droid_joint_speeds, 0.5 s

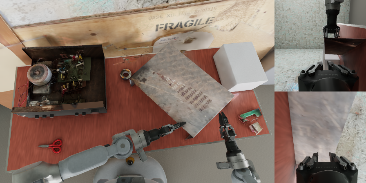R joints -117 36 28 90 -49 0 55, 341 -445 95, 98 18 4, -6 11 99, 32. L joints 58 -63 39 -101 71 -1 -9, 290 -242 134, 33 -95 0, 0 0 -100, 15. Camera 153 3 936, 34 -4 -94, -1 -100 4

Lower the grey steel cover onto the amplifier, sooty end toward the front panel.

[-0.27, 0.09, 0.01, 0.17, -0.08, -0.14, 0.13, 0.68, 0.04, 0.17, -0.02, -0.09, -0.03, -0.02, -0.08, 0.70]
